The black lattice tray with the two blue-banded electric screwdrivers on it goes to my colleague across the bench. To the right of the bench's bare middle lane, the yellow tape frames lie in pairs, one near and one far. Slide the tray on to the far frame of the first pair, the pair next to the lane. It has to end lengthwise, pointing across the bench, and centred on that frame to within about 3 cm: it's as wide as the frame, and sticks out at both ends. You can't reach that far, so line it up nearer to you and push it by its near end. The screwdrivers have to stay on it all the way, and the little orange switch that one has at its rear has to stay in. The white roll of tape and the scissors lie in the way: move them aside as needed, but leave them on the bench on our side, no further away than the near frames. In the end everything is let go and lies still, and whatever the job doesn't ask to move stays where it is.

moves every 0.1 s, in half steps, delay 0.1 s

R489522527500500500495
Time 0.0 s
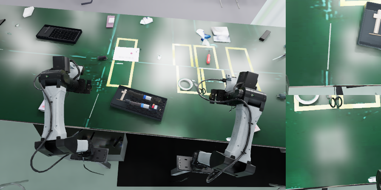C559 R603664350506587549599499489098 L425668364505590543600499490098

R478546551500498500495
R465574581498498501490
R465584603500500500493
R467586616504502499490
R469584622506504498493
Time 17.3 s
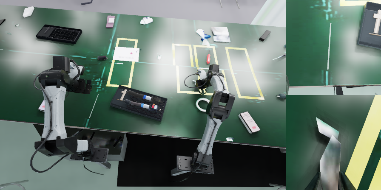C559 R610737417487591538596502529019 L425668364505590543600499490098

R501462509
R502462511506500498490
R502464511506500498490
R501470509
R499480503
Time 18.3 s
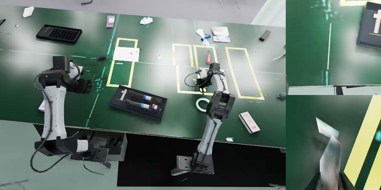C559 R610733418487591539596501529019 L425668364505590543600499490098

R501496502
hold
R500506500
R500506500
R500506500
R500506500
R500506500
R500506500
R500506500
R500506500
R537486490
R570466479
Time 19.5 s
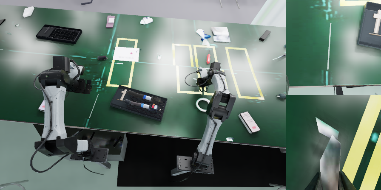C559 R610731418487591540596501529019 L425668364505590543600499490098

R604472469
R631492458
R593536459495496503490
R542572469493492504490
R497586485493490507490
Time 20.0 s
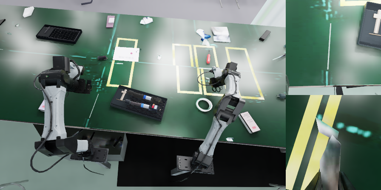C559 R631724413493590544597496523019 L425668364505590543600499490098

R475592495492488510490
R481568501496490508490
R488550503499492506490
R489540498497492507527
R488538496497492507527
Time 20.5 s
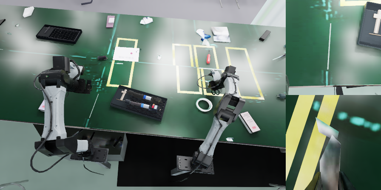C559 R631732413491590542597498526021 L425668364505590543600499490098

R488536496496492508523
R488538496494494506500
R488538493494496506500
R493528493495498503500
R495514496
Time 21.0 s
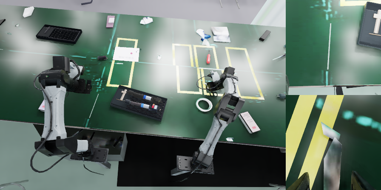C559 R630735412488590541596500528045 L425668364505590543600499490098

hold
hold
hold
R501460497 L514516500500488500494
R502420492 L529532500499476498494
R481386482502492503500 L546550500497460499488
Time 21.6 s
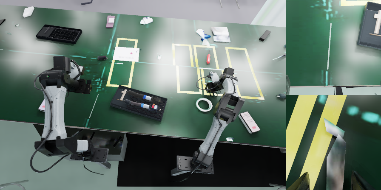C559 R630735412487591540596501528045 L427670364504590543600499492094

R458366473505484504500 L550552503502448499491
R412392455507470507495 L546552508504436499486
R378410451514460510495 L541552511506430501490
R353438449518452512493 L539552512507426500486
R352456459522448512495 L541556514506424501491
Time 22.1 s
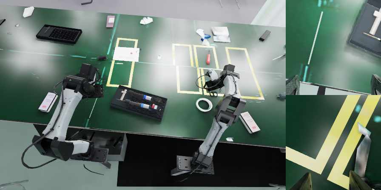C559 R617723405477590537591506542040 L441682363496592538599499515073

R361464468525450512493 L541564514503424501486
R365462470527450511495 L539566512504424502491
R366456472529450512494 L540566509504424502486
R365452470529450512500 L541564507504426502491
R363454469529450514494 L541566504502426503486
